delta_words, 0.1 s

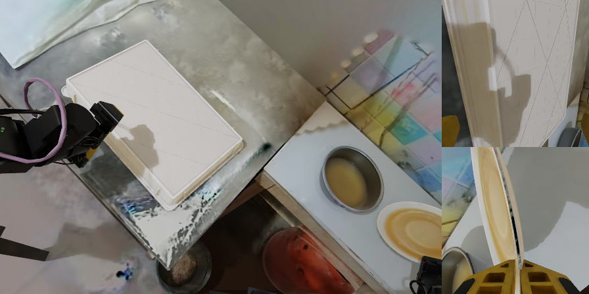R 726 629 31, 59 61 53, 11 59 -80, 2. L -99 645 305, 44 68 59, 49 -73 48, 94. Camera 774, 24 88 41, 96 -27 0

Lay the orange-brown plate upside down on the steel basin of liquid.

R right 4 up 65 away 23 tipnear 10 ccw 1 tipright 20 close 2 L right 0 tipaway 0
